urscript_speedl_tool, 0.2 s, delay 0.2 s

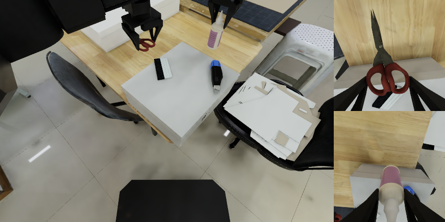R 169 273 485, 0 100 -1, 81 -1 -59, 37. L -76 324 457, 0 100 0, 78 0 62, 64. Base. Camera 474, 0 87 50, 100 1 0

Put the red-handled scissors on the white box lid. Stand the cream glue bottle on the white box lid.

speedl(in_tool([-0.098, -0.067, -0.005, -0.01, 0.00, -0.23]), a=5) # right
rq_move(188) # right
speedl(in_tool([-0.115, -0.078, 0.012, 0.02, 0.01, 0.64]), a=5) # left
rq_move(127) # left
set_base([0.000, 0.000, 0.00])
